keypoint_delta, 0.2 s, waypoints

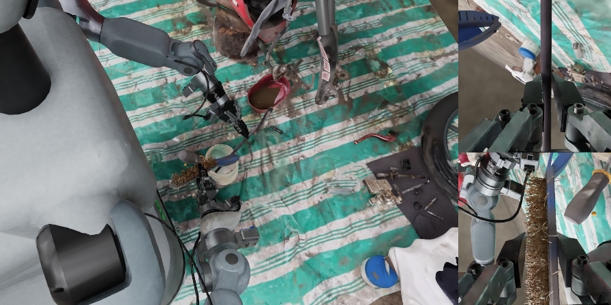R -80 827 282, -27 36 89, -20 89 -42, 28. L 57 938 438, 60 49 -63, 40 50 77, 10. Camera 1150, 0 93 37, 100 0 0

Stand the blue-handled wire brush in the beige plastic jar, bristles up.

R491495511500521491508470515 L500500500496495492504505508
